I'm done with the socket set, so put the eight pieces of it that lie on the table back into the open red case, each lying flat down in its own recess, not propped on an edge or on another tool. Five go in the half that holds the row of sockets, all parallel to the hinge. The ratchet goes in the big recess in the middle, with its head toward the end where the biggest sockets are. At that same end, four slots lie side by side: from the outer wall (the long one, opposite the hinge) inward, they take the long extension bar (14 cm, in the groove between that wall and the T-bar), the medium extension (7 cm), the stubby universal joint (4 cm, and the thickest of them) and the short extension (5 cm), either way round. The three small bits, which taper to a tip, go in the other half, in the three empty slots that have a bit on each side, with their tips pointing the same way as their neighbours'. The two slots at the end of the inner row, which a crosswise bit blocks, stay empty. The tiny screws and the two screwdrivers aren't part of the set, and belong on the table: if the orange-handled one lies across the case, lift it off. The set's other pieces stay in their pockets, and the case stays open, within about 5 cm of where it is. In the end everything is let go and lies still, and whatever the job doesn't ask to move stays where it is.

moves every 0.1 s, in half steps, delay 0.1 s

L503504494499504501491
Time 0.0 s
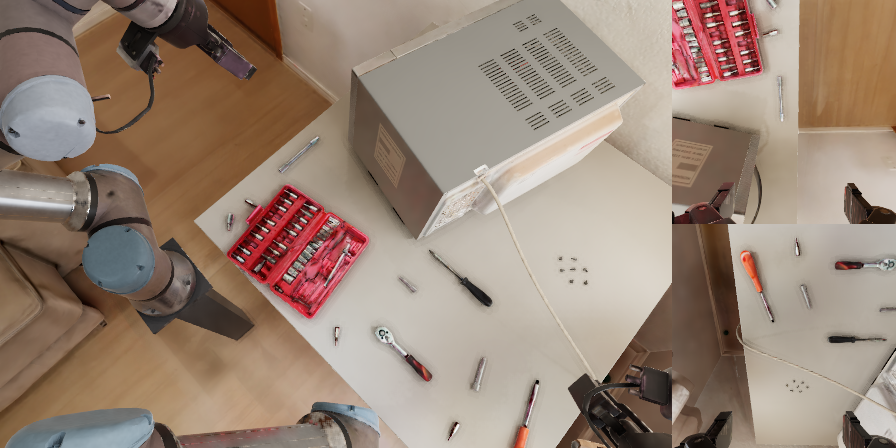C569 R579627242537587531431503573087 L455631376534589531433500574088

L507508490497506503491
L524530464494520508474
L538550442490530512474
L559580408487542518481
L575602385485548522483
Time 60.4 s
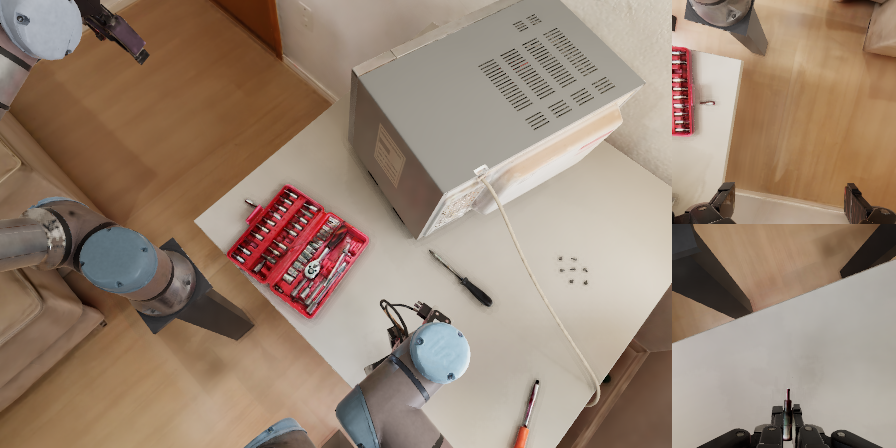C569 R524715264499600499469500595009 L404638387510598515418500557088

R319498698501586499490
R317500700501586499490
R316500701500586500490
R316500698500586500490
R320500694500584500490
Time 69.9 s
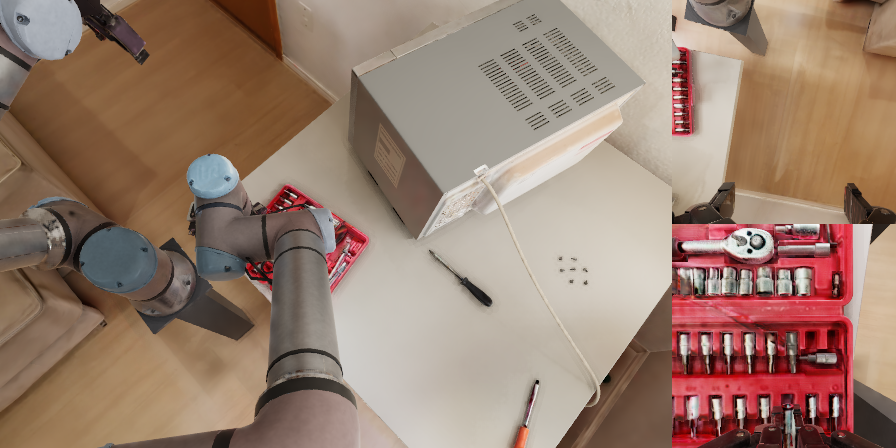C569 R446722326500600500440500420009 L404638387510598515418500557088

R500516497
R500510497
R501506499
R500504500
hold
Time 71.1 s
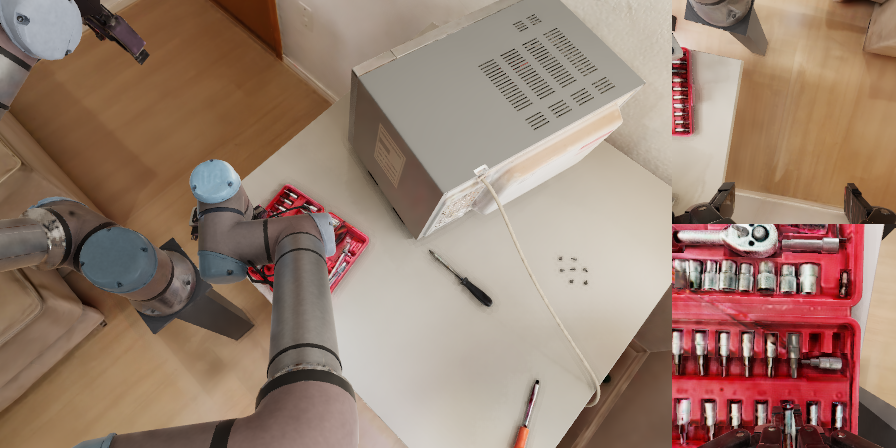C569 R446724325500600499442499419009 L404638387510598515418500557088

R500486500500500500507
R501454501500500500509
R501422504
R509384516500500500521
R513356526500500500521
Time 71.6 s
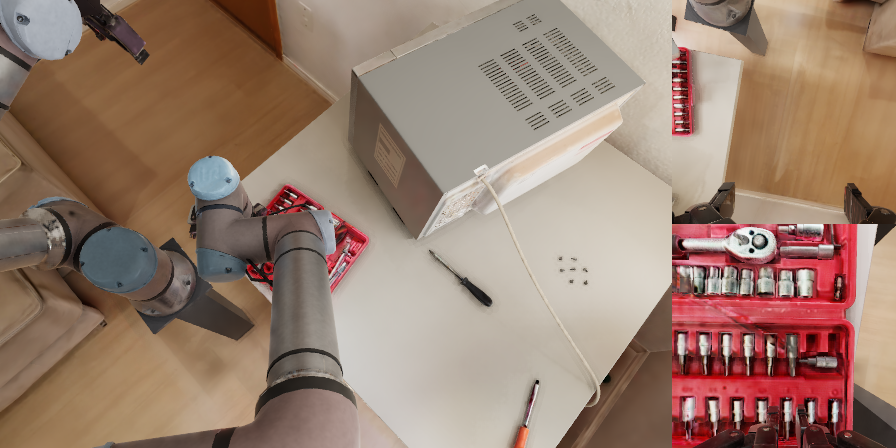C569 R446719325500600499441499419018 L404638387510598515418500557088

R524354543500500500536
R534362556501500501535
R536394562503500500540
R538426563503500500535
R531454550501498499533
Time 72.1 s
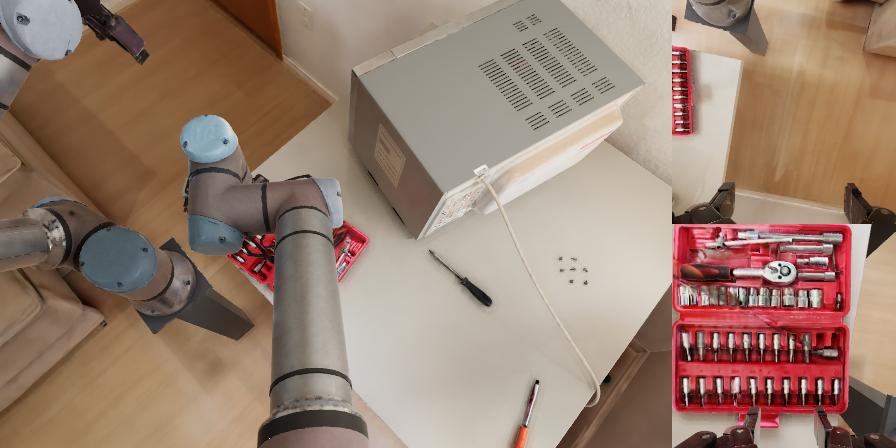C569 R450700333499600499441499419055 L404638387510598515418500557088

R522474537500498500524
R513490523500498500516
R508494514500500500509
R504498507
R501498504
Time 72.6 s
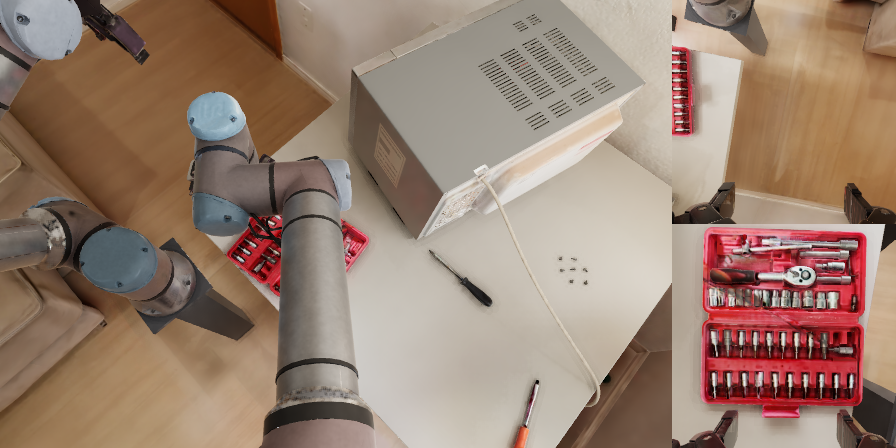C569 R453697337500600500441499419079 L404638387510598515418500557088

hold
hold
hold
hold
hold
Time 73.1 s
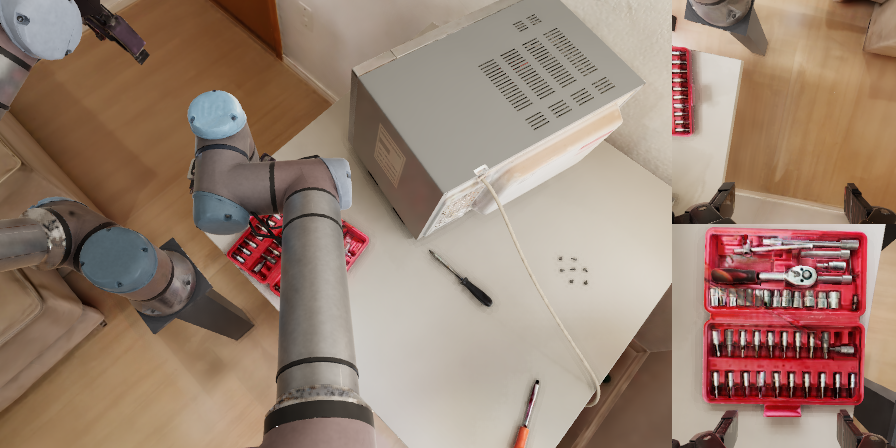C569 R453696338500600500441500419079 L404638387510598515418500557088

hold
hold
hold
hold
hold
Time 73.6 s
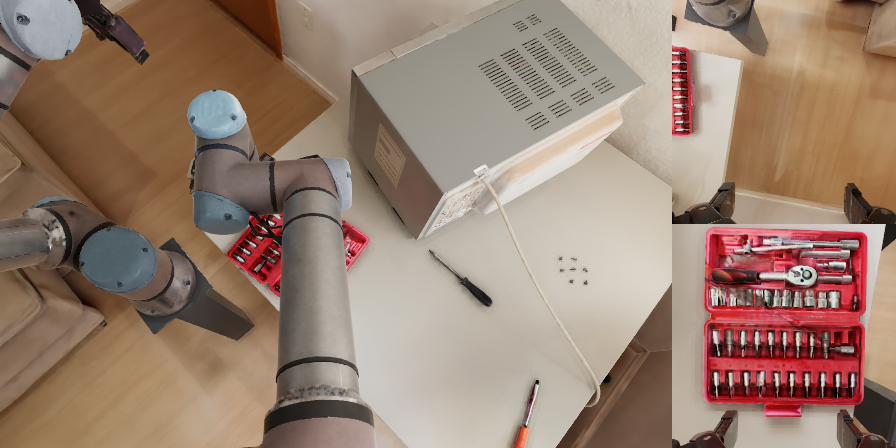C569 R453696338500600500441500419079 L404638387510598515418500557088

hold
hold
hold
hold
hold
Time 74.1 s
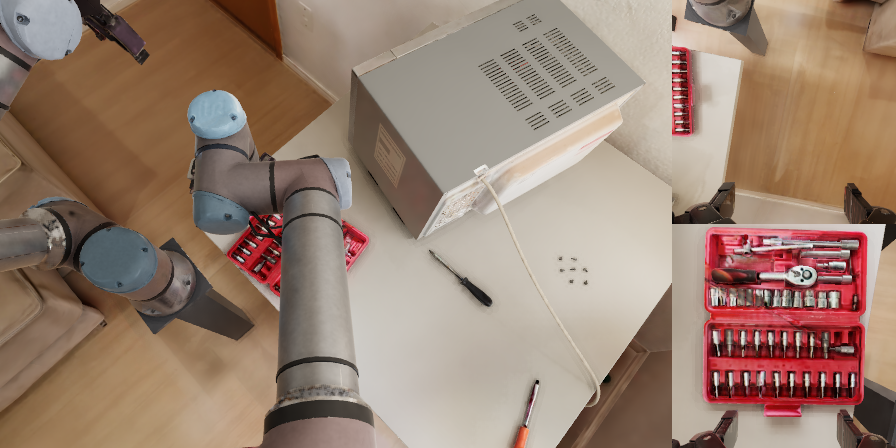C569 R453696338500600500441500419079 L404638387510598515418500557088

done
